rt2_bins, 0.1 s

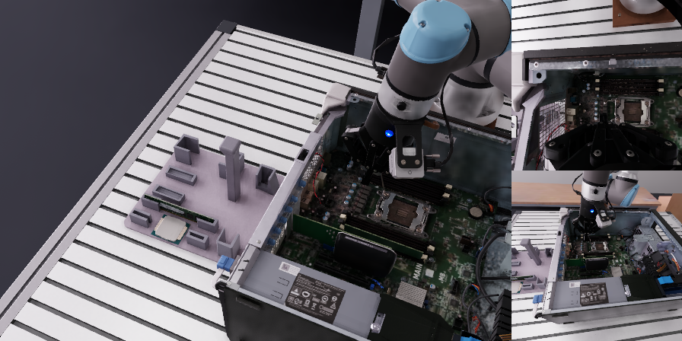R 323 -104 94, 0 -13 -99, 0 99 -13, 0. Camera 950 -21 828, -58 -27 -77, -41 91 0

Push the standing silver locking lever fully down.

0 125 127 129 128 128 128 255
